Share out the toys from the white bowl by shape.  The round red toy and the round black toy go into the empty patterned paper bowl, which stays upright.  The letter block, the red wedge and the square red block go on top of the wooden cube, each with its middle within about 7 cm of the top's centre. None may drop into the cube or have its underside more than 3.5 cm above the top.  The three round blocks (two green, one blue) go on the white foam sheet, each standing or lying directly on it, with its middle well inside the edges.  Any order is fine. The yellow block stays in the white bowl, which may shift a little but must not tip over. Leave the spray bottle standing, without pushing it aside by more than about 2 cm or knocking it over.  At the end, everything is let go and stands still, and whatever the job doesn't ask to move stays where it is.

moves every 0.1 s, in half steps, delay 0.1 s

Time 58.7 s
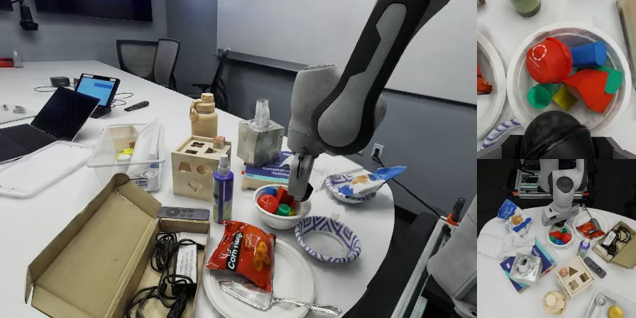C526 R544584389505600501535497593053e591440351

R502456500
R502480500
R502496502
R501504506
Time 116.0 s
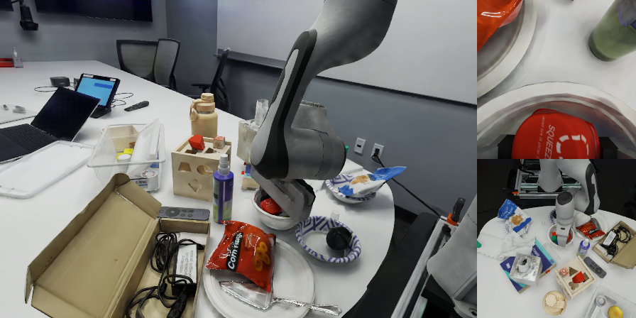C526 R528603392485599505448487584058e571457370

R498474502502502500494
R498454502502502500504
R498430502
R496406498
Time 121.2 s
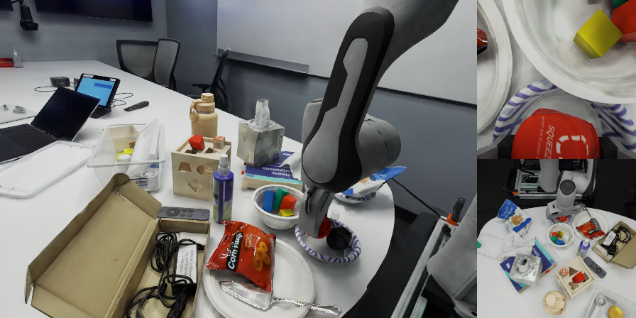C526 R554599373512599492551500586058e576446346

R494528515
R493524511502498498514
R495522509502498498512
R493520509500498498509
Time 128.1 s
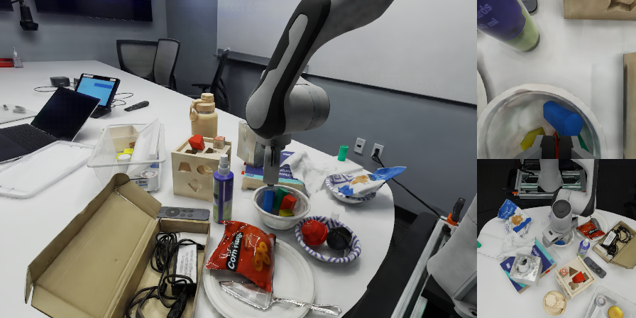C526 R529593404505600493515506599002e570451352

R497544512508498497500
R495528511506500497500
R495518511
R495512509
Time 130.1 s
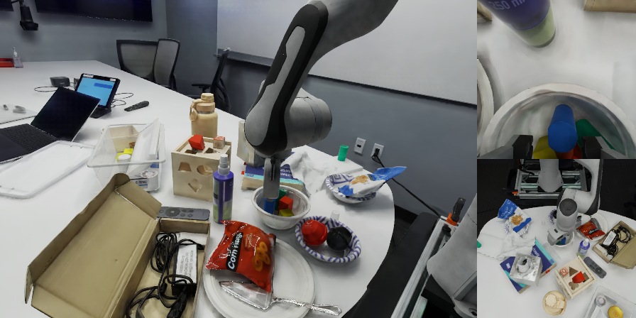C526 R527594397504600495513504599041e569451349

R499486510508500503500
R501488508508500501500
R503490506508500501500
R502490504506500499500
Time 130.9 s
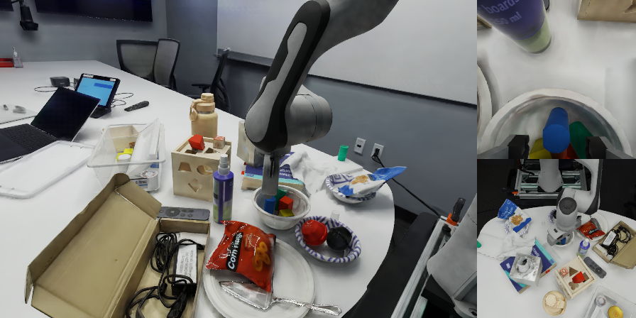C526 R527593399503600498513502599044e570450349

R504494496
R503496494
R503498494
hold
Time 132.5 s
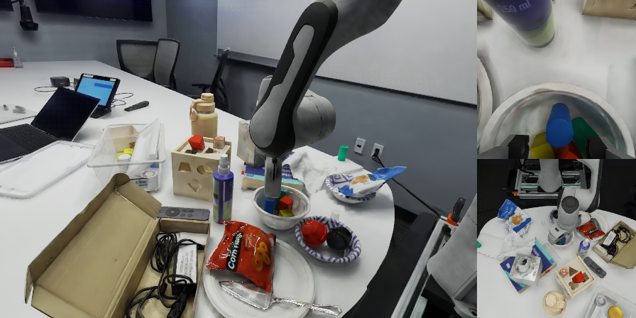C526 R528594397505600499510500599044e569450348

R493556513
R494550515
R491546513
R491544511
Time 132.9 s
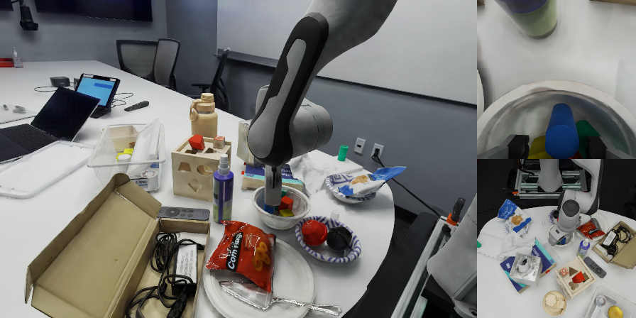C526 R529598397508600499509500600044e566453349

R495536509
R497532506
R497528506
R497524506
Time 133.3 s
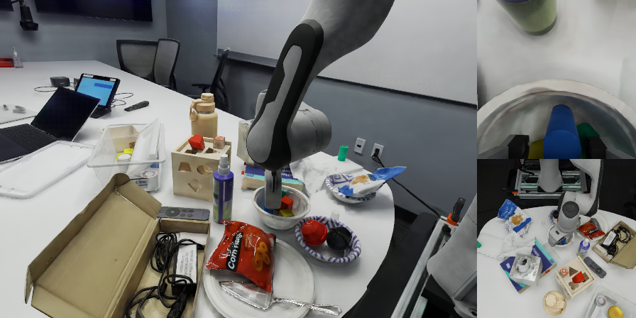C526 R529600397508600499509500600044e565455350

R495524509
R497524508
R497524508
R495524509
R495522509
R495518509
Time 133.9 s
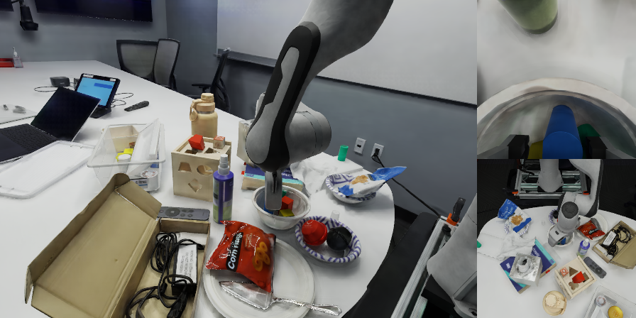C526 R529601397507600498508501600044e564455350

R495510505
R496504502
R496498498
R498494498
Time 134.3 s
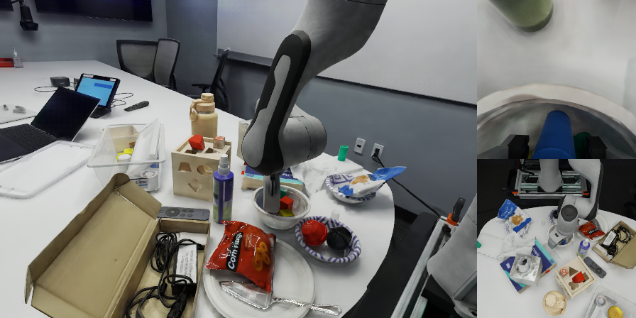C526 R528604398508600498508501600044e562458351

R500494498
R502494498
R502494498
R502494498
R502494498
R502494498
R502494498
R502494498500500500494
R502494498500500500494
R502494498500500500489
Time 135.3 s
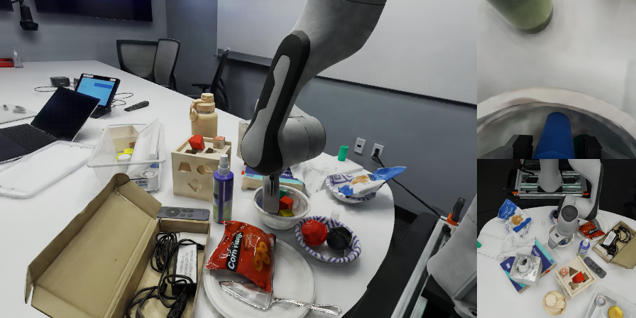C526 R528604398508600498508501600037e561458351

R504494498500500500489
R504496498500500500489
R505496495500500500489
R504498496500500500494
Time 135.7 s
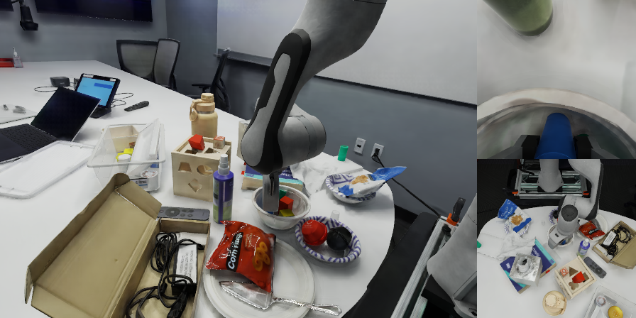C526 R528603398507600498508501600026e562457351

R504498498500500500494
R502476498500500500494
R500456498500500500504
R500430498
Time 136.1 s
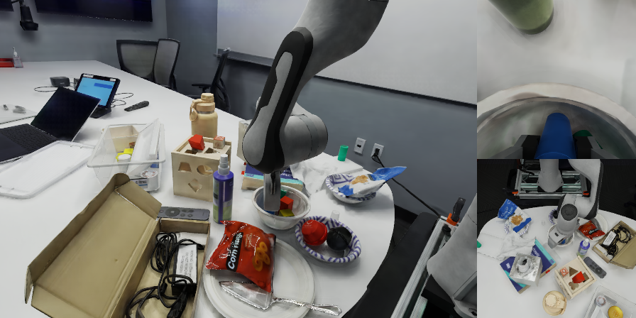C526 R529602398507600499508501600026e563456351

R499412494
R501392492
R503382492
R503412490
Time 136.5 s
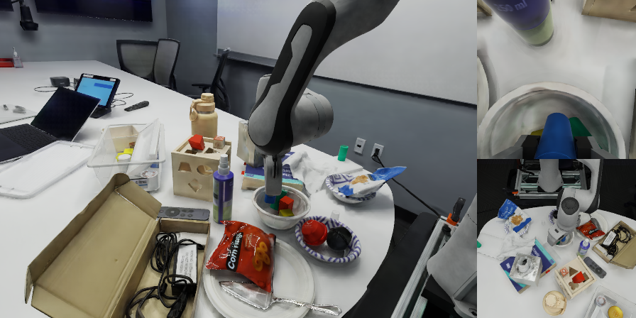C526 R528590399507600499506500600026e571450347

R505446489
R507480493
R508498499501502494500
R504504504503502494500
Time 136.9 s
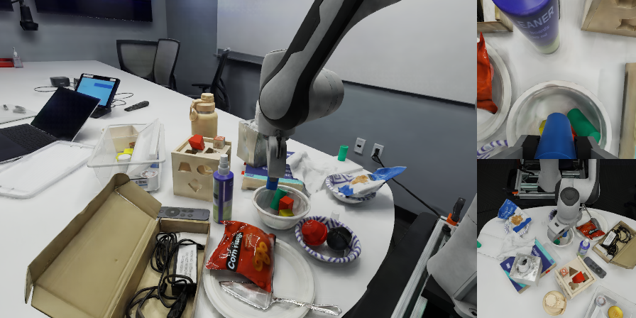C526 R528581397505600497507503600026e581443346

R501504506503502494500
R499502506504502496500
R499502506
R497502506
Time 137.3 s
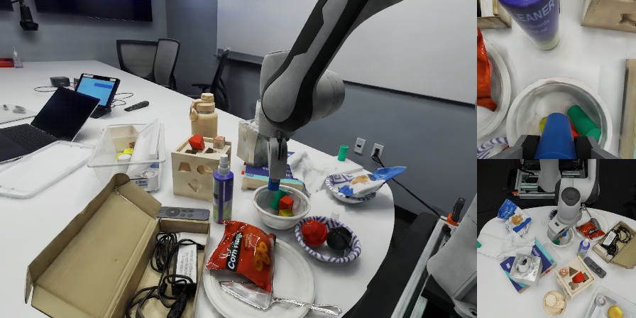C526 R529581397506600498507502600026e581443346

R496502504
R496502504
R495502505
R496502504
R496504504
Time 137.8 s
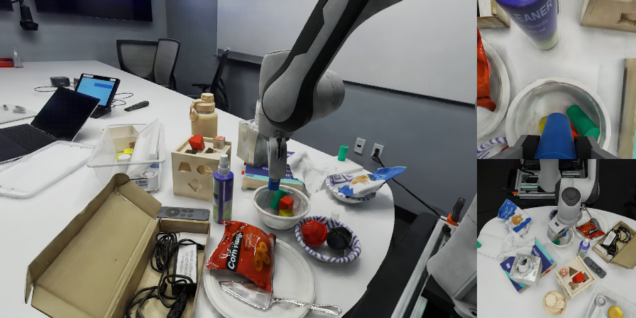C526 R529581397507600498508501600026e581443346

R498504504
R500504502
hold
hold
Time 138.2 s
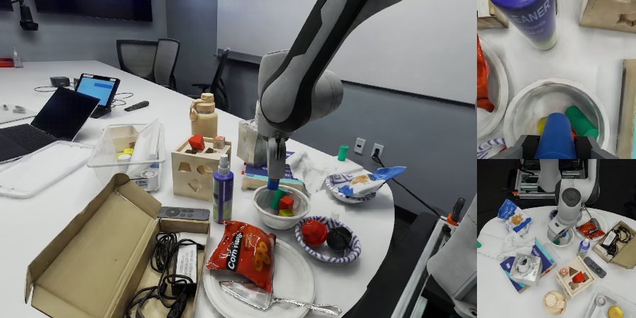C526 R528581398507600499508501600026e580444346

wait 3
R512494513
R523488523
R541482543498506500500
R557478556498512500500
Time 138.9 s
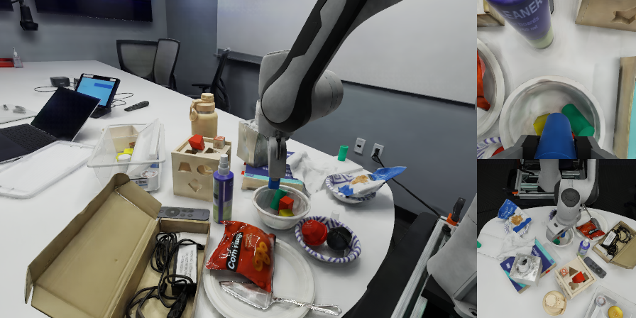C526 R530581401508600500509500600026e580444347

R549480543496510500500
R554478544496520502500
R556474546496530502500
R549474539495528505500
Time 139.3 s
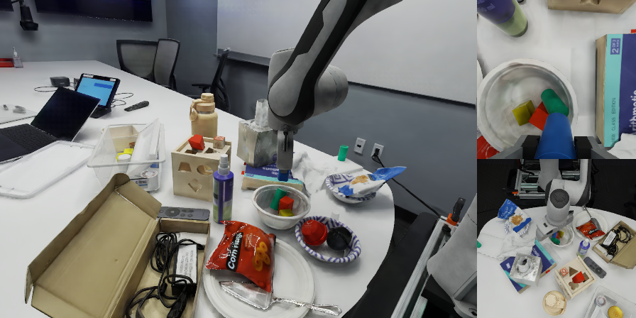C526 R537580409510599500517498599026e581443348

R555472542495528505500
R558472546495528505500
R562470551495530505500
R549474537495522507500
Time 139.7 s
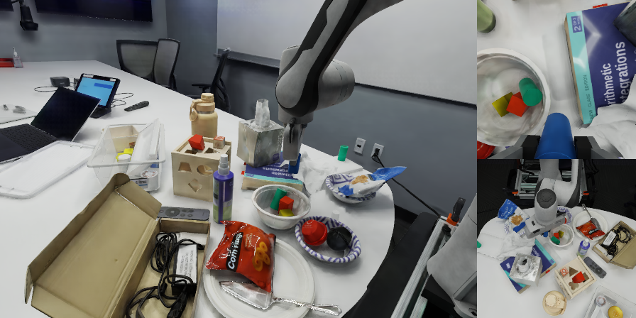C526 R546578417512599499531497595026e583443351

R549476539495522507500
R551480540495522507500
R560482549495526507500
R549484539495520507500
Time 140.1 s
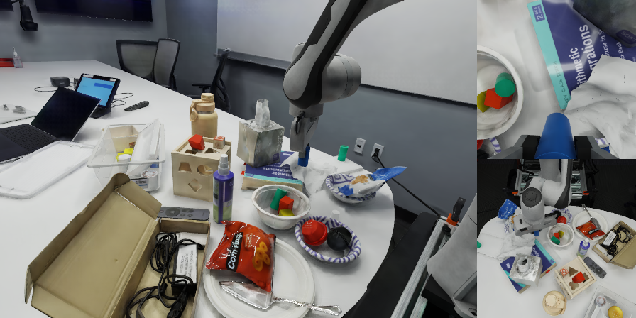C526 R554576426512599497542497591026e585442353

R551490542495522507500
R554494544496522504500
R560500551496524504500
R549502541496520504500e505506528
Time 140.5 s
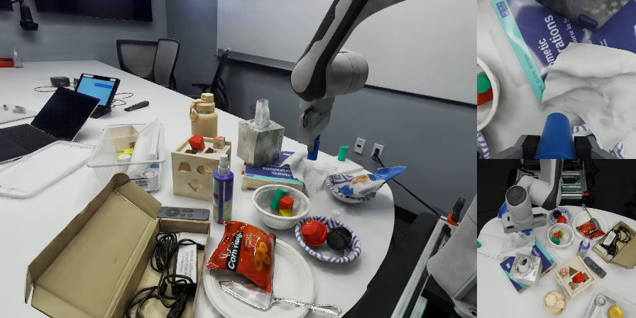C526 R563574434511599496554498584026e587443357

R552510546496516504500e496510533
R554516550496510502500
R561522557496508502500
R550520546496504502500
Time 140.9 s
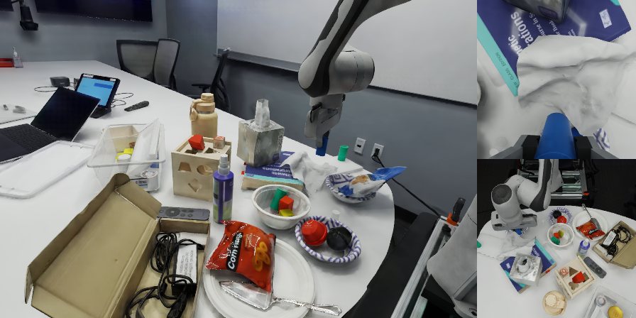C526 R571574440510599495560498580026e587443360

R552524548
R552528550496502504500
R559530555496502504500
R550528545
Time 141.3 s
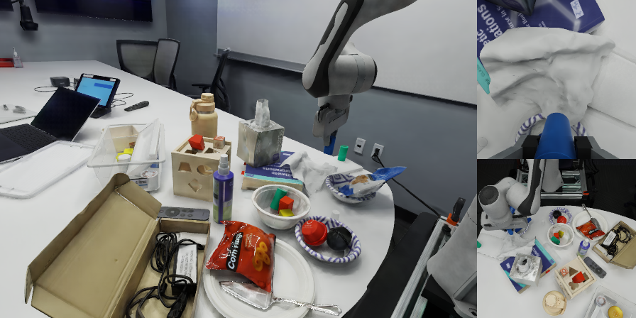C526 R580576448511599495562497578026e585446365

R552530548496502504500
R554534550496502504500
R559536557496502504500
R548532547
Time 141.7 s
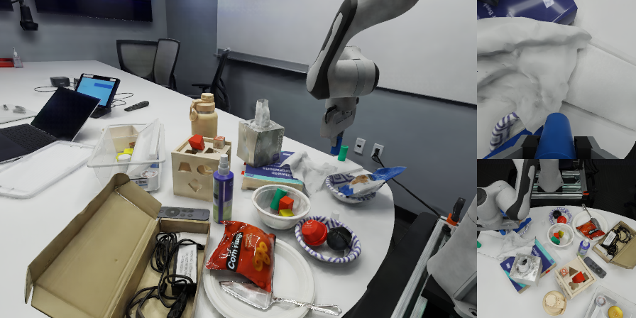C526 R588579455511599494564497577026e583450371

R552536548496502504500
R552538550499504506500e507536562
R559542555499504506500e512540567
R548536547499504506500
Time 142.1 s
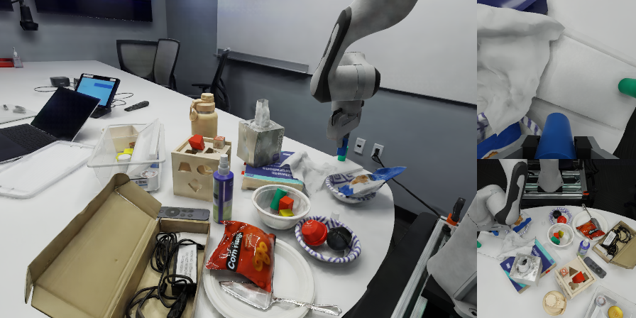C526 R598584463512599493566497575026e582455379

R552540550499504508500
R552542552499504508500
R553546554499504508500
R546542547499502506500
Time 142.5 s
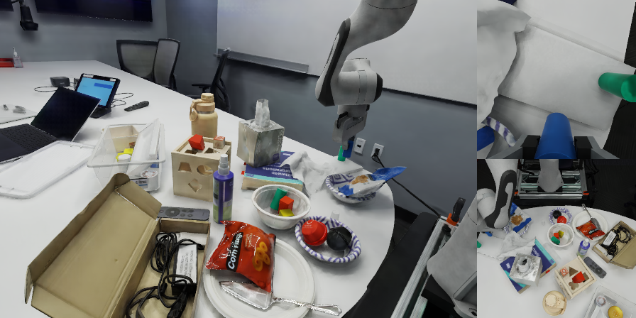C526 R605588469512599493568497573026e583460386

R539544540499500506500
R528544533501500508500
R519542526501498508500
R517538524501498508500
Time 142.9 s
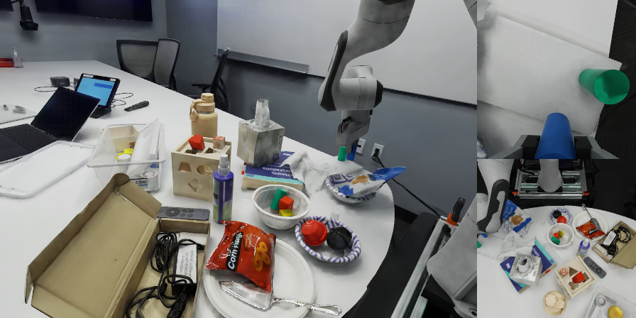C526 R611593474513599492569497572026e583465392

R517532522501498508500
R514526520503498510500
R514522518503498510500
R512520517503498510500
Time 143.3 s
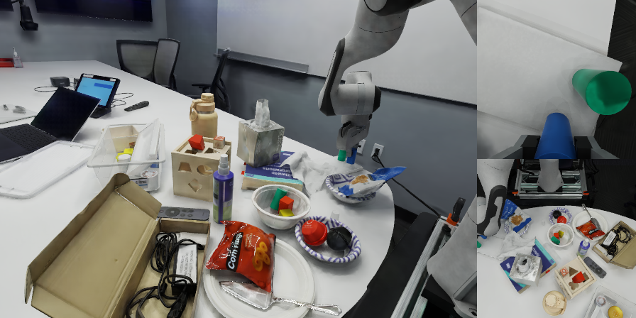C526 R613597476513599491569498572026e583469396

R512520517503500508500
R512520517503500508500
R510516513503500508500
R507512511503498510500
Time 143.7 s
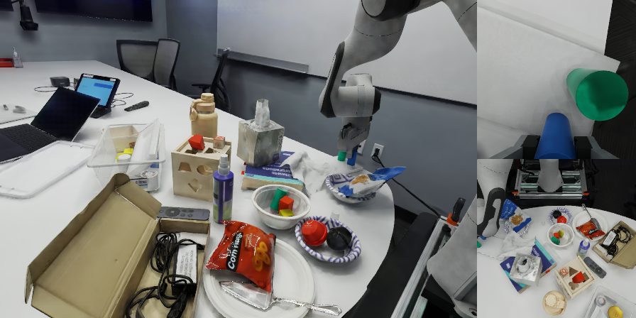C526 R615599477513599491569498572026e584471397

R505508509503498510500
R503506508503498510500
R503504508503498510500
R503504508503500510500
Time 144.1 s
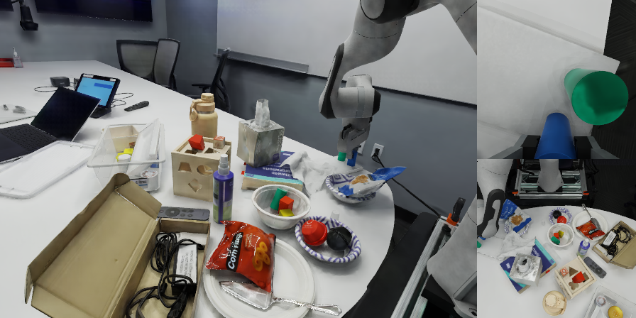C526 R615600478512599491569498572026e584472398

R505504505503500508500
R505502505
hold
hold
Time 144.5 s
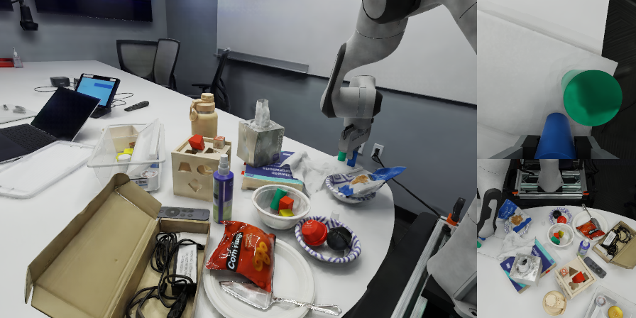C526 R616601478509599492569500572026e586472399

R496498500
R496498498
hold
hold
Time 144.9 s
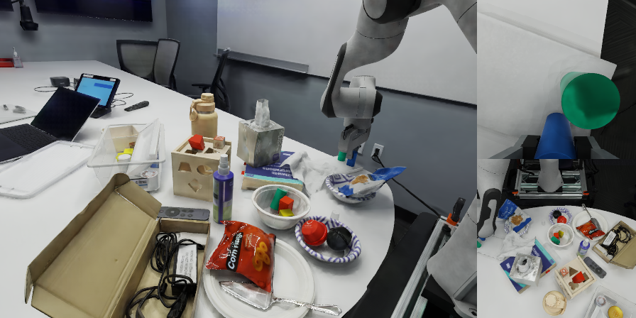C526 R615601479508599492569500572026e586472399

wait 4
R500498496500500498515
R500498498500500498515
R502498498500500498512
R504498498
R504500496
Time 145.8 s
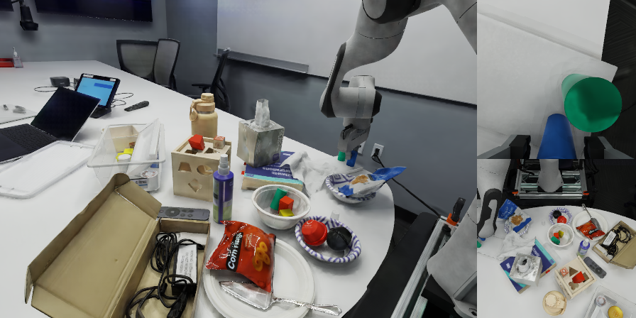C526 R615601479509599492569500573041e586472399

R504500496
R502502496
hold
hold
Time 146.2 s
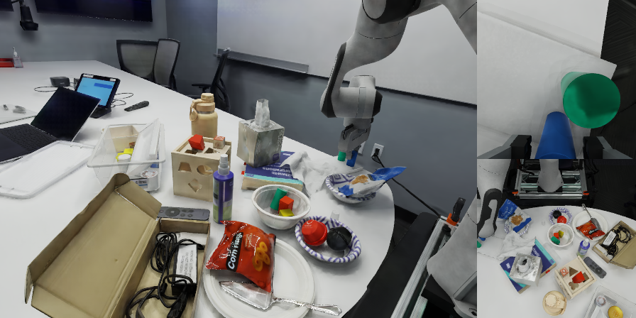C526 R615601479509599492569499573041e585472399

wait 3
R498480500
R496460498
R488428483
R480398464498498502500
R471388439497482506500
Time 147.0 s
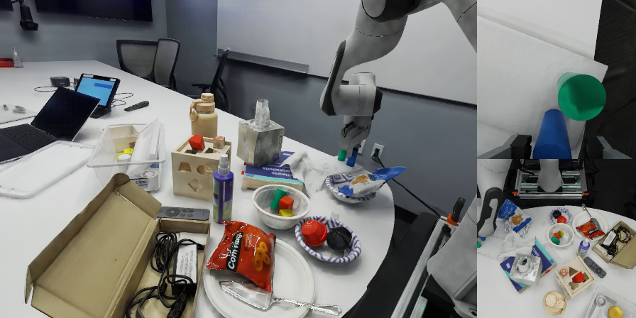C526 R616597479511599494569497573041e585470397

R467390421495466513500
R463406406496460515500
R464422398496456517500
R466432397498458514500
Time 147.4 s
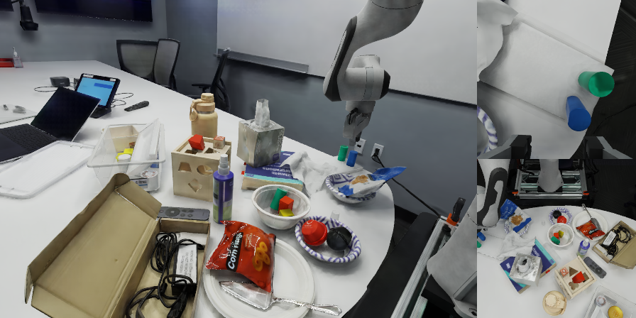C526 R611583471509599495559499581041e587458386

R475452424499468510500
R465464428499470510500
R456472431501470508500
R447476426501468508500
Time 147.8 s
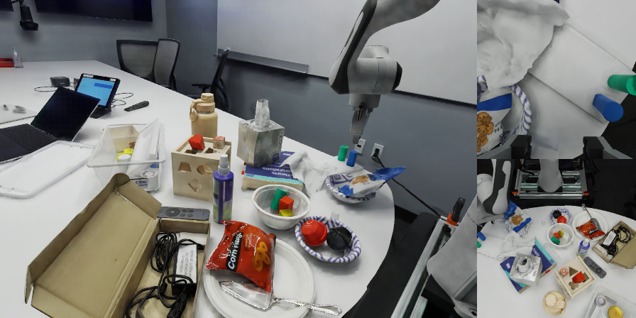C526 R605577459505600495546503589041e593448375

R454478437501472506500
R455482441503464508500
R458484449507456509500
R458486451509446509500
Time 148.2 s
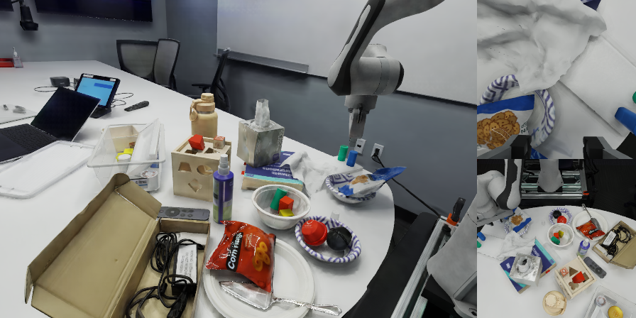C526 R598577450504600496532502595041e596444370

R452488451509442509500
R446490450509440509500
R442492450509440509500
R440494451509438509500
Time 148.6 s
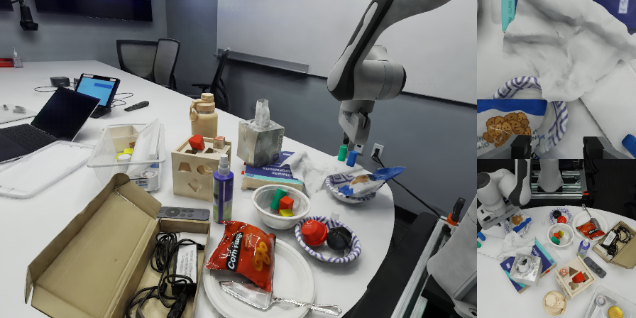C526 R592577444502600500509500600041e598442366

R440496451509438509500
R436498451509438509500
R434500451509440511500
R430502450509440511500
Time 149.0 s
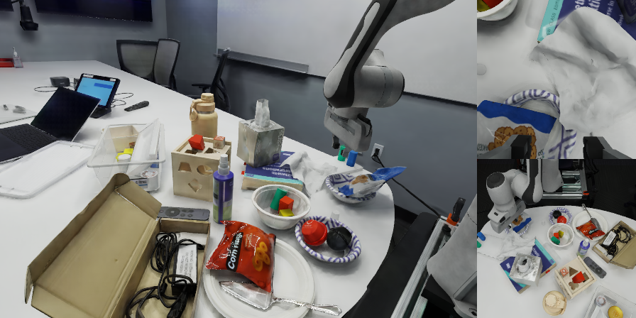C526 R582579436499600505476495597041e598441364

R428504450509442511500
R430504452509442511500
R430506454511442511500
R437506459511442509500
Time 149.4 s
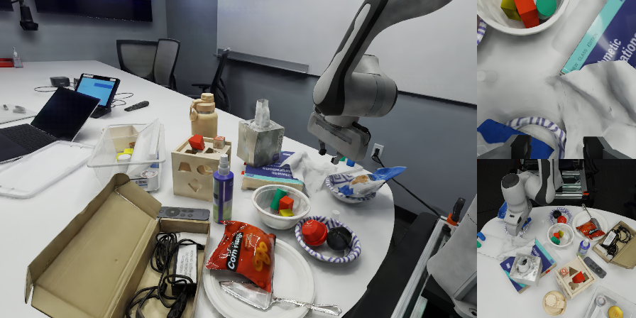C526 R572582429493600507452490587041e596441362

R441508465511442507500
R446510470509442507500
R449512474509442507500
R458512483509450505500
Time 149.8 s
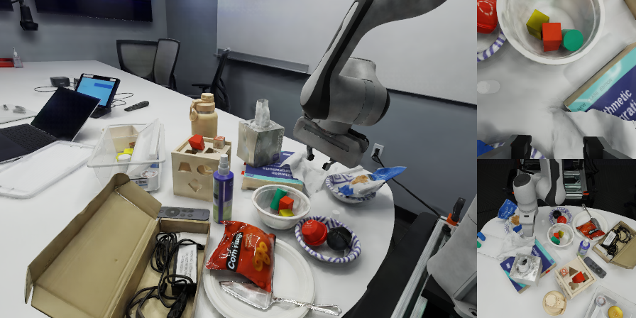C526 R562583421487599509430484570041e594441361

R467512492508460503500
R470512500506466503500e496512531
R470512502506468503500e498512532
R470512504505470505500
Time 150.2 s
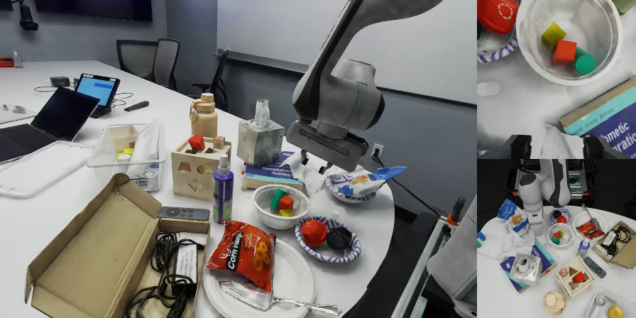C526 R558584417484598510417481553041e594442362

R470512505505470505500
R469512508505470505500
R465512508505470505500
R454514499507464505500
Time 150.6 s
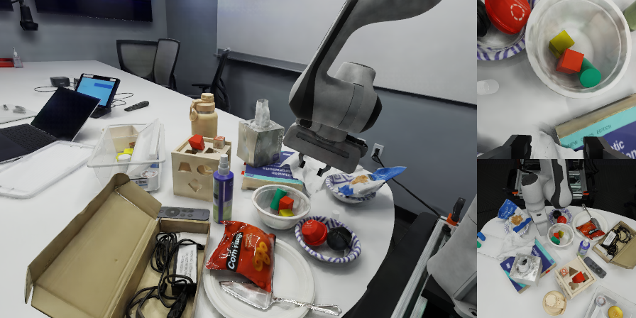C526 R556585415481598509411479540041e594442364

R445518492507456507500
R436520487505466505500
R434522488503478506500
R439522491503490506500
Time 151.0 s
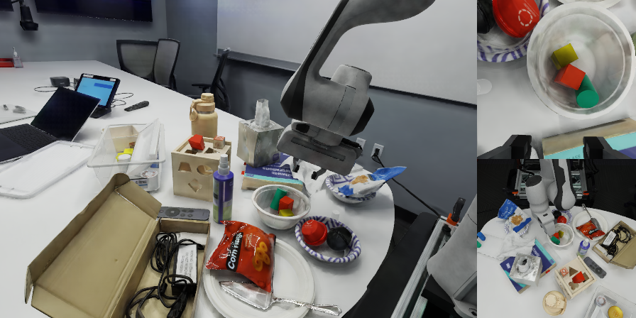C526 R551586411478597508406477523041e593444367

R451518498502494504500
R456516501e486522536
R461514507
R460510505
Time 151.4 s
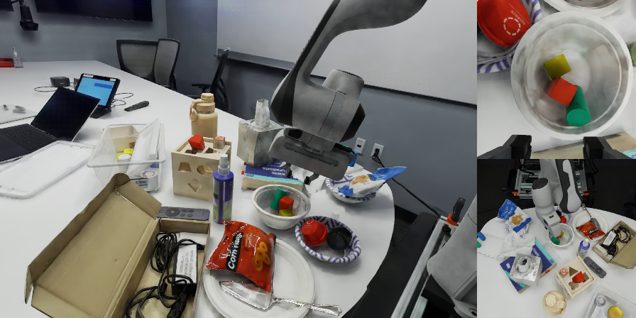C526 R546589408478597508405477521041e591446370

R460508503
R460508501
R460508501
R458508499
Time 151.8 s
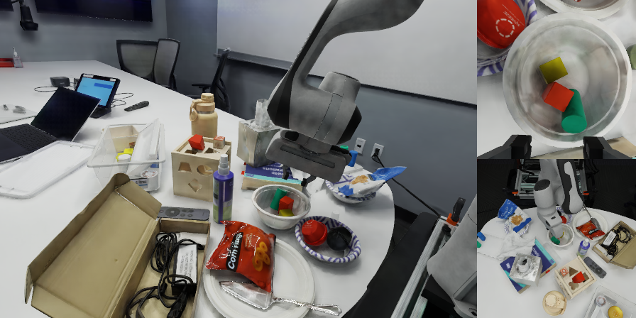C526 R544590407478597508405477519041e589447372

R462506502
R466504504498504504500
R470502505498504504500
R473502507e496510517
